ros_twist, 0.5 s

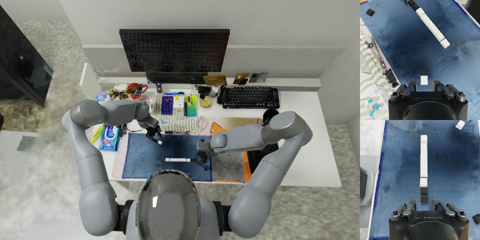R 337 -103 15, 0 34 -94, 100 0 0, 34. L 444 114 30, -20 -27 -94, -82 57 1, 34. Camera -41 -31 1357, 42 2 -91, 1 -100 -1

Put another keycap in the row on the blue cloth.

right_twist: {linear: {x: -0.047, y: -0.056, z: 0.038}, angular: {x: 0.00, y: 0.00, z: 0.01}}
right_gripper: {position: 0.034}
left_twist: {linear: {x: 0.000, y: 0.000, z: 0.000}, angular: {x: 0.00, y: 0.00, z: 0.00}}
left_gripper: {position: 0.035}
